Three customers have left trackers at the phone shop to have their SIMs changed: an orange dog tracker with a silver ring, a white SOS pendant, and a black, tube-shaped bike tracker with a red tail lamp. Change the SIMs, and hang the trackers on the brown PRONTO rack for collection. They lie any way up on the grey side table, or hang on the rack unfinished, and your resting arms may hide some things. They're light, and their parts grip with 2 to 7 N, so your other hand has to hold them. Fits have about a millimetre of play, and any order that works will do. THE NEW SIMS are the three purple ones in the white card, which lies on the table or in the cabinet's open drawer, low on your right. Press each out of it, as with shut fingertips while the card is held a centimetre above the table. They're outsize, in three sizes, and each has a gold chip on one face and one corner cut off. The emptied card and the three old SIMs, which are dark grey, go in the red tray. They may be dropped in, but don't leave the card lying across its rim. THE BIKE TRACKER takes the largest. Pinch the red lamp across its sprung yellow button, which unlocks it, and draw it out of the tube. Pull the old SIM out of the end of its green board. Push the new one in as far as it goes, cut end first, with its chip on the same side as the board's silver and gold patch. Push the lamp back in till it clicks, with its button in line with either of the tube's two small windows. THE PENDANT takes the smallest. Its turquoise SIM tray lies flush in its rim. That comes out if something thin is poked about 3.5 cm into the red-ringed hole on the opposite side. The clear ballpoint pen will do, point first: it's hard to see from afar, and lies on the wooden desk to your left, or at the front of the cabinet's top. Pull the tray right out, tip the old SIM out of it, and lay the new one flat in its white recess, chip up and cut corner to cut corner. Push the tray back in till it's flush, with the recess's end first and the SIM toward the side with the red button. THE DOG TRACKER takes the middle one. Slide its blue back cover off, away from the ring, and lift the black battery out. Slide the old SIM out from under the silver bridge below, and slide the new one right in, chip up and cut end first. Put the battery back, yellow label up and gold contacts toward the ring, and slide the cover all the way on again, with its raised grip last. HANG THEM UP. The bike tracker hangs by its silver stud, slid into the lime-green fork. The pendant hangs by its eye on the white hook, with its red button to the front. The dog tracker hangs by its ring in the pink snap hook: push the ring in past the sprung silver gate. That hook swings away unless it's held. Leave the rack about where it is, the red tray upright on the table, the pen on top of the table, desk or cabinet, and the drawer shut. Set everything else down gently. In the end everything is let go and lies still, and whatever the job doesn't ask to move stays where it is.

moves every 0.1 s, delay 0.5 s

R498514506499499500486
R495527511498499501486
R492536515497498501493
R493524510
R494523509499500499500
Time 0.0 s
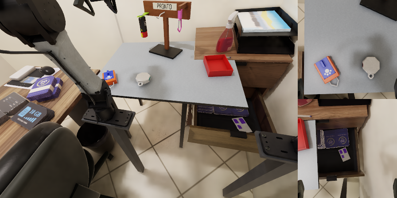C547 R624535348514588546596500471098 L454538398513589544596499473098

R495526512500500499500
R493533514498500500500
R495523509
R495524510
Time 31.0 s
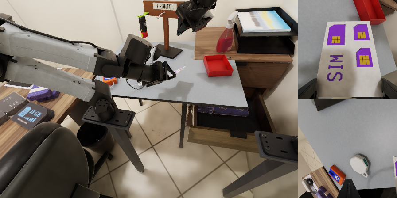C547 R524565386461580545547559435000 L511594356568561542573446458067

R500542498488486482500 L524506525524498514490
R501543499488487482500 L522511522522498513490
R502540502490489484500 L508520516516498511490
R502537502492490486500 L496526512511498508490
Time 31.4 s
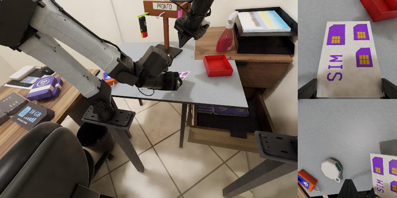C547 R526577384473592527564538434000 L516601357558561555580471448067

R502530502493492489500 L490524509507497505490
R503532501495494492500 L488517507505497505490
R504534500497497495500 L491506507504497504490
R506535497497498496500 L496496507504497500490
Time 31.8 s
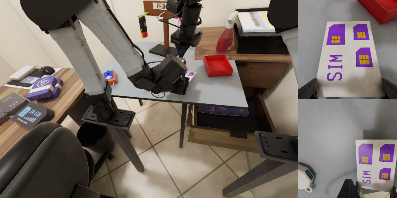C547 R526591382490599508579513440000 L524608363549557566582495443067

R507536493496499496500 L497495507504497500490
R508533492495499496500 L497495507504497500490
R507529493496500496500 L497495506504497500490
R507526494496500496500 L497495507503497500490
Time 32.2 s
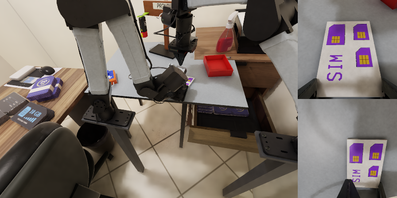C547 R527597382498600503583503445000 L523615363548556568582499443067

R507524494496500496500 L497495506503497500490
R506519494497500497500 L497495506503497500490
R506515494497501497500 L497495506503497500490
R506510494497501498500 L497495506503497500490
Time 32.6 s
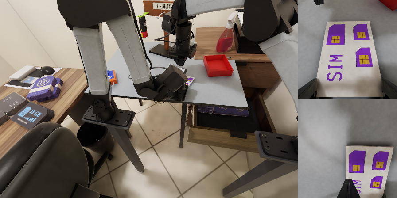C547 R527603382499600502584502445000 L523615363548556568582499443067

R505507495 L498496505502498500490
R505507495 L499497503
R505507495 L500497501
R504507496 L501498501
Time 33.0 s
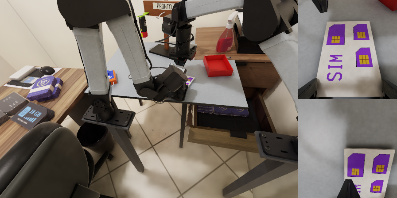C547 R527605382499600502584502445000 L523614364547555568582499443067

R504507496 L500498500
R504507496
R504507496
R504507496
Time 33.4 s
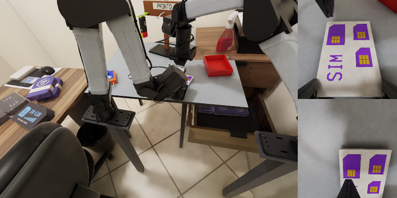C547 R527605382499600502584502445000 L522614364546554570583501445067

R504506496
R503504498
R502503499
R501502500
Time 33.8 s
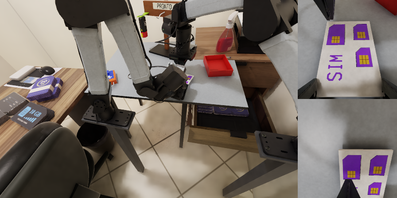C547 R528606382500600502584501445000 L522613365547554570583500445067

R501502500
R501502500
hold
hold
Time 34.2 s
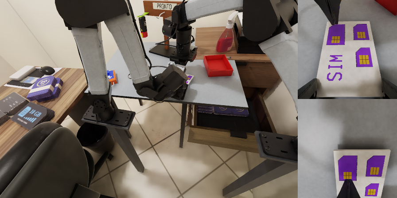C547 R528607381501600500584500445000 L522613365546554570583500445067

hold
R500507501
R500511502
R500513502
R500514502
R500514501
R499514501499500499500
R498514501
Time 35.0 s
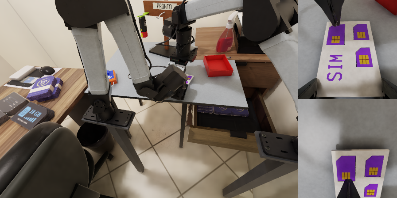C547 R528607380501600500584499445000 L522613365546554570583501445067

R497513501
R497510502
R499507501
R500506501500501500500
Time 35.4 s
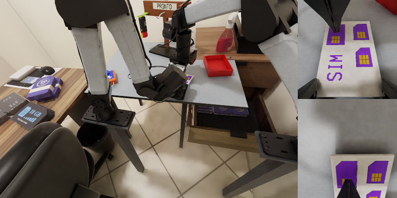C547 R528610381501600500584499445000 L522613365546554570583501445067

R500505501
R499504501
R499504501
R499504501
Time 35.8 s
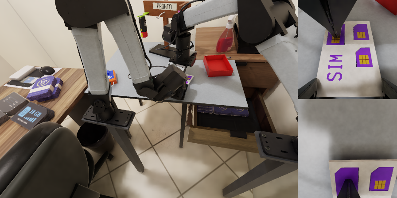C547 R528613381501600499583498445000 L522613365546554570583501445067

R500504500
R500503500
hold
hold
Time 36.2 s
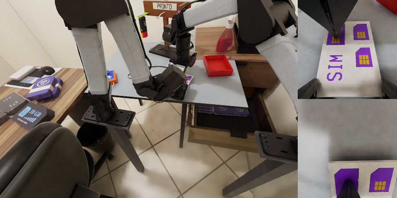C547 R528613381501600499583498444000 L522613364546554570583501445067

hold
hold
hold
hold
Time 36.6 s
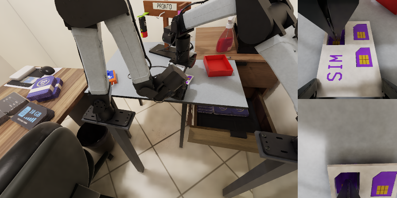C547 R528614381502600499583498444000 L522613364546554570583501445067

R497476504503500502500
R495454508506500504500
R506453508505501503500
R517456509504502503500
R524463503505501503500
R528470501506501504500
R521476499506499503500
R510482499505498503500
R504489500505498503500
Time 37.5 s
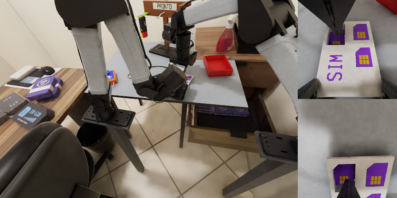C547 R529611380502600498583497444000 L522613364546554570583501445067

R502493499503498502500
R501493498502498501500
R499491500502498501500
R498493500
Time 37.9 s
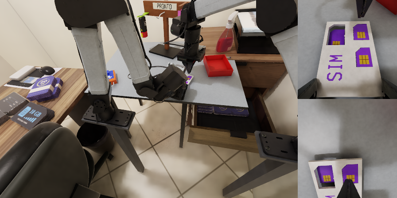C547 R537607379501600499581499442000 L522613364546554570583501445067

R497494499501498501500
R497497498
R498498498500498500500
R498499498
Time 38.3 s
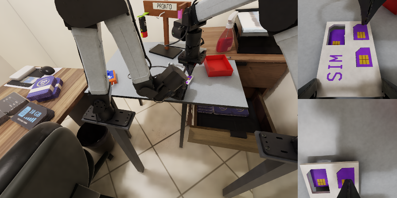C547 R537609378501600499581498442000 L522613364546554570583501445067

R498498498
R498498498
R498498498
R498498498
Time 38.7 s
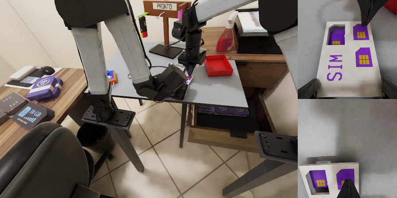C547 R537610378501600499581499442000 L522613364546554570583501445067

R498498498
R498498498
R498498498
R498498499
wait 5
R500498501
hold
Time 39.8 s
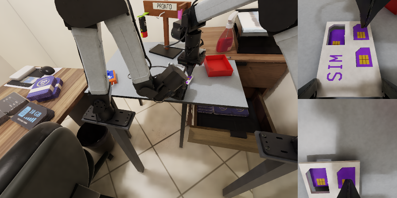C547 R537610377501600499582499443000 L522613364546554570583501445067

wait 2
R499503500
R498507500500499500500
R498509498499499499500
R498510498
R499513498
R500516499
R502517498
R501517495497499498500
R500515494497499498500
R500513495498499498500
R500512495
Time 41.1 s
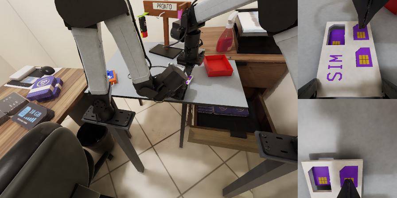C547 R536610378500600501583500444000 L522613364546554570583501445067

R501512496
R502512497
R502511497
R502511497
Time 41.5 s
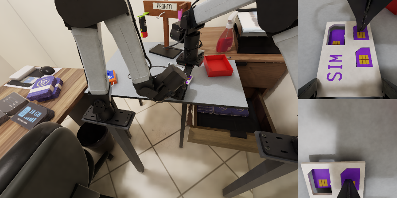C547 R535611377501600500583500444000 L522613364546554570583501445067

R502510497
R502507498
R501504499
hold
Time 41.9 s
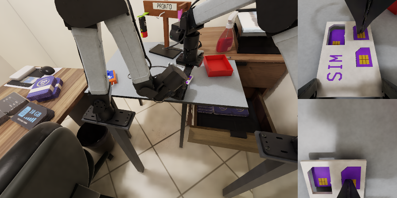C547 R535612377501600500583499445000 L522613364546554570583501445067

hold
hold
R498484504501500501500
R495468508503500502500
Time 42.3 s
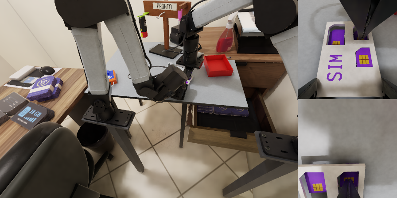C547 R536614376502600499583497445000 L522613364546554570583501445067

R492461508503500504500
R488459508504500507500
R485470496496500510500
R481477487490500513500
R475480483487500516500
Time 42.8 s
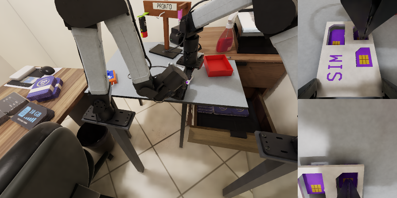C547 R536613376503600498583496445000 L522613364546554570583501445067

R475485482485500517500
R479489487488500514500
R485497493493500510500
R491501497496500507500
